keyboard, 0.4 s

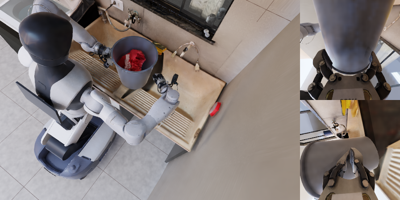R 149 957 678, -33 26 91, -2 96 -28, 0. L -112 928 769, 89 0 -46, 46 6 89, 117. Camera 1353, 10 89 44, 99 -11 0

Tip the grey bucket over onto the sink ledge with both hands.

R> a8 r3 w6 L> d7 r2 s1 x1
